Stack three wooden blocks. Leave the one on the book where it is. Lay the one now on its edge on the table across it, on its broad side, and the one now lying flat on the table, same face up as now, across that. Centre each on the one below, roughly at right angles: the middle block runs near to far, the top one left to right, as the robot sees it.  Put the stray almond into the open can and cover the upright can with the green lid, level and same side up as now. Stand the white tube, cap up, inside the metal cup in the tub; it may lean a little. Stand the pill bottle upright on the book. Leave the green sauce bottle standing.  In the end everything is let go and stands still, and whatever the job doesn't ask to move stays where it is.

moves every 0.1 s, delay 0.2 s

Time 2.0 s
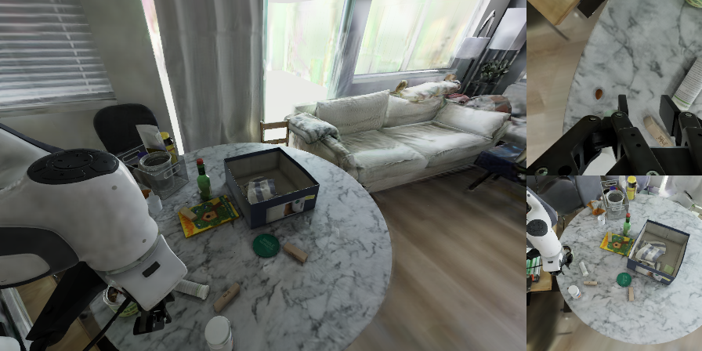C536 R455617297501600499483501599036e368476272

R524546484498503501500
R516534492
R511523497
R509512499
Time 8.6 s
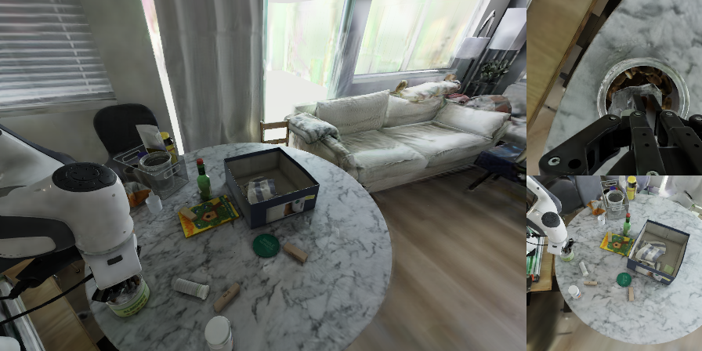C536 R420631314479598501509501600009e369476276

R499500500499500500515
R499500500499500500515
R499500500499500500515
R499500500499500500505
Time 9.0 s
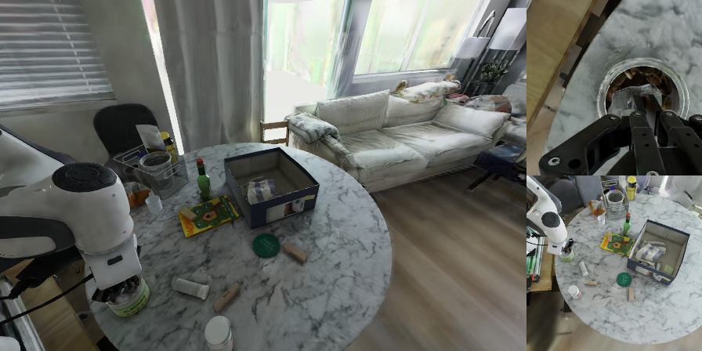C536 R420631314479598501509501600014e369476276

hold
hold
R498499499
R498497499
R499491498
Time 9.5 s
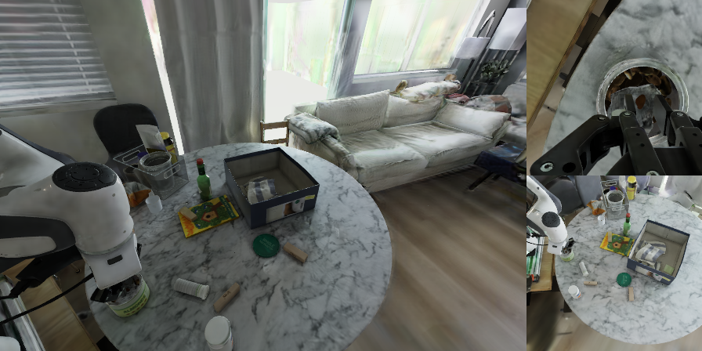C536 R420631314479598501509501600024e369476276

R500484497500501499500
R513474497499505495507
R526465497499509491507
R547462497498515484518
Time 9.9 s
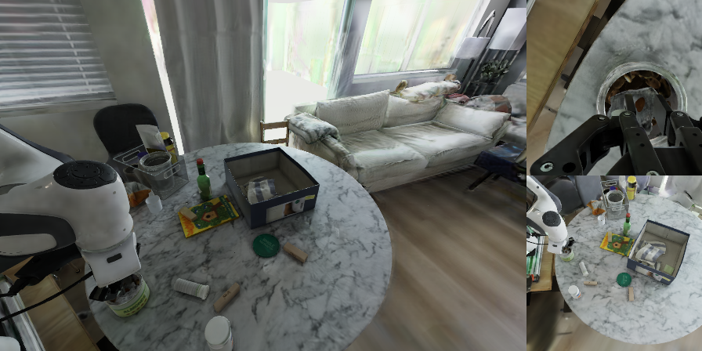C536 R419630315478598500509502600024e368476275

R563463496497519480513
R576472495494523476524
R585481495492525475516
R588494495490525475525
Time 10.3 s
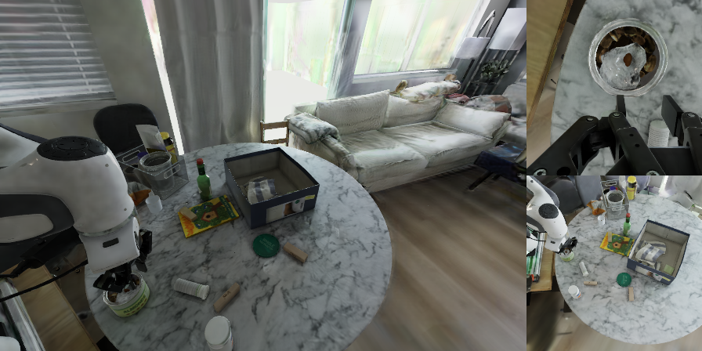C536 R432621315493600500523502597041e362476272

R590504496489526476519
R589519498488526478522
R586529501488525480513
R566528504492519485512e577516525
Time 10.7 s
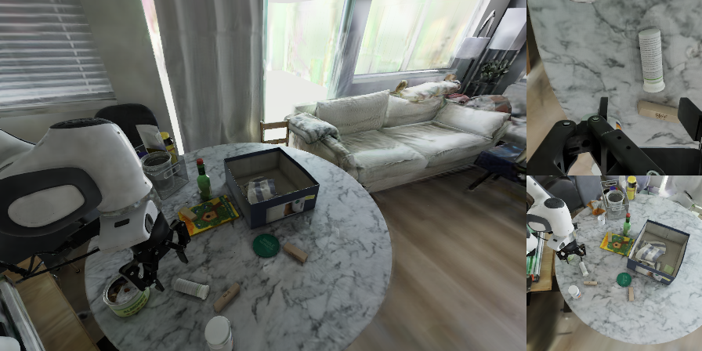C536 R456616313518598488547502588068e366476280

R558535504493516488509e577522522
R552540502492515490507
R540540501494511493506
R529540502496507495500
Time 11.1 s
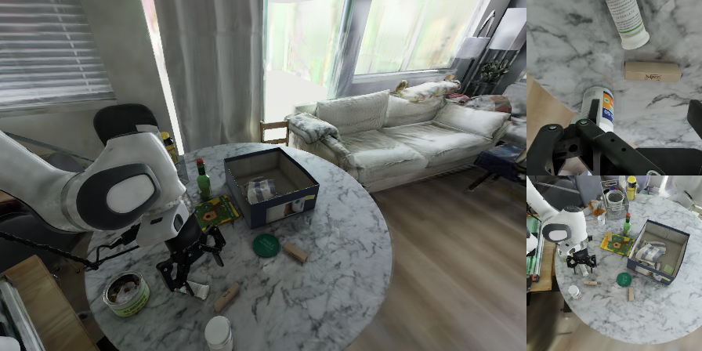C536 R473623313530592474563501577085e385480287

R518532502497504497500
R511523500498502498500
R508512499
R507504498
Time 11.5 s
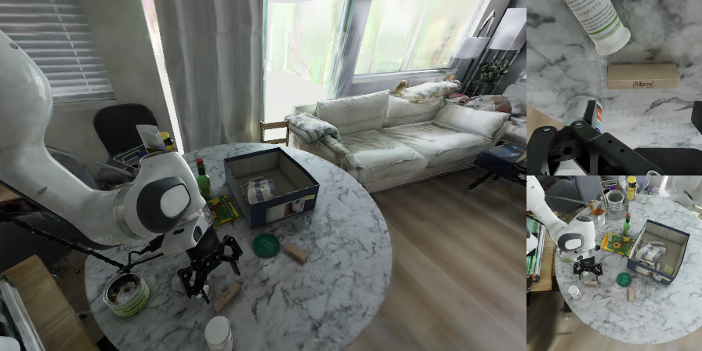C536 R480633314532589468569501572088e399486291

R506500497
R505498497
R504499497
R503499496
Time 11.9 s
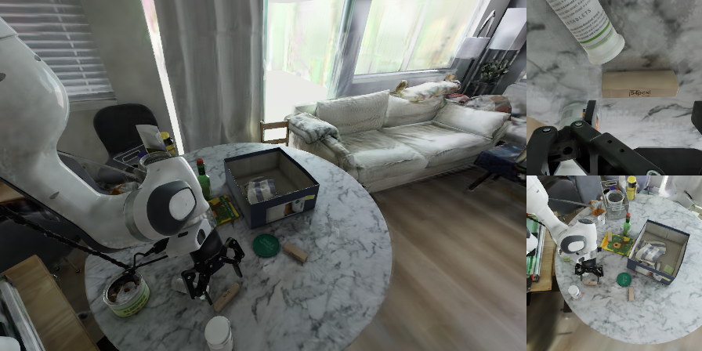C536 R481636314532589468570501571088e402487292

R502499497
R501500498
hold
hold
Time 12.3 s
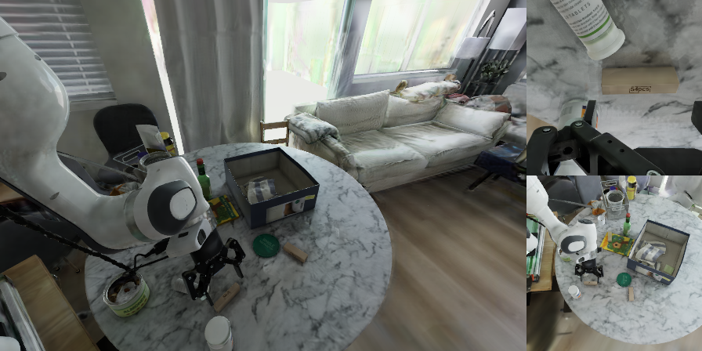C536 R482635313533589467570501572088e402487292

hold
R500502500
R500503500
R500507500500499500500
R500511500500498500500
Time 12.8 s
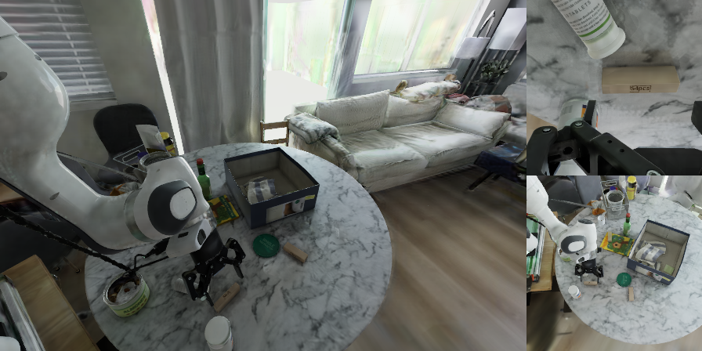C536 R482635313533588467570501572088e402488292

R499515500500497501500
R499518501501497501500
R499518502502497501500
R500518503502498501500
